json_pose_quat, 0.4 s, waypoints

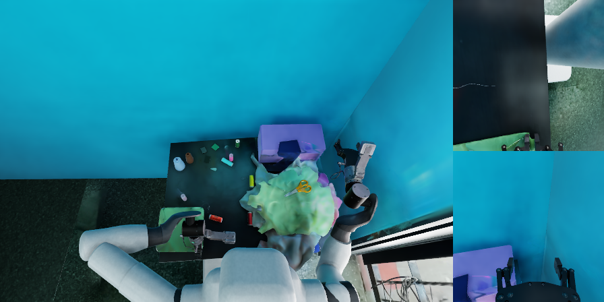R 531 -454 292, 93 -25 -26, -26 -96 0, 71. L 176 191 19, -21 1 -98, -98 3 21, 9. Camera 75 50 1198, 45 0 -90, -4 -100 -2
{"right": {"position": [0.531, -0.454, 0.292], "rotation": [0.081, 0.786, -0.105, 0.604], "gripper": 0.071}, "left": {"position": [0.176, 0.191, 0.019], "rotation": [0.074, 0.692, -0.714, -0.077], "gripper": 0.009}}

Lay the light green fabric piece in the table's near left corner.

{"right": {"rotation": [0.081, 0.785, -0.104, 0.605]}, "left": {"position": [0.177, 0.191, 0.026], "gripper": 0.024}}
